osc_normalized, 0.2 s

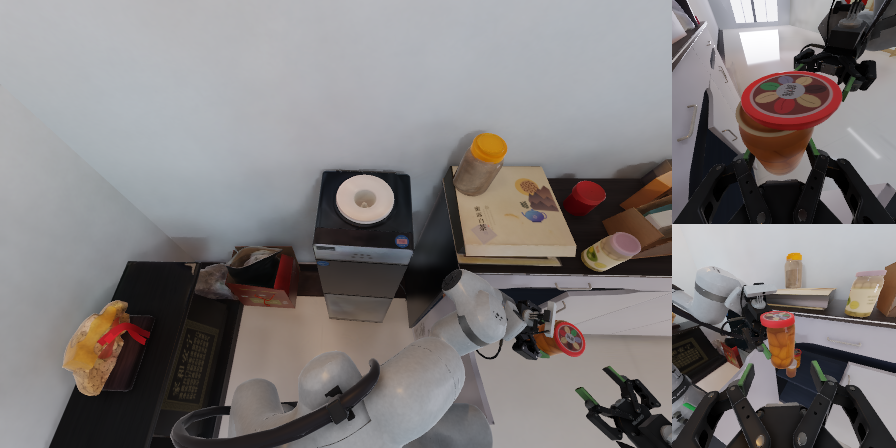R 97 -614 472, 89 43 -14, 44 -90 0, 86. L 189 -568 426, -39 -80 -46, -90 44 0, 75. Camera 75 -20 1305, 51 1 -86, -4 -100 -4

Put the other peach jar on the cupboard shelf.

[0.136, 0.062, -0.009, 0.000, 0.000, 0.000, -1.00, 0.000, 0.000, -0.001, 0.000, 0.000, 0.000, 0.20]
